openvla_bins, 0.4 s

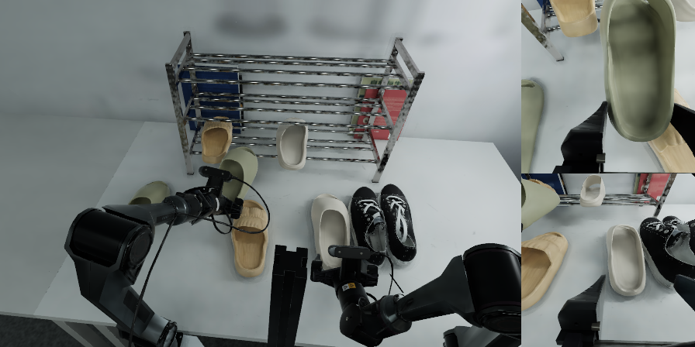R 197 216 795, 8 -27 96, 100 6 -7, 100. L -105 83 909, 17 6 98, 96 23 -18, 84. Camera 806, 0 -70 -72

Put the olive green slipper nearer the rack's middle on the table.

128 128 128 128 128 128 255 100 161 114 129 129 132 111
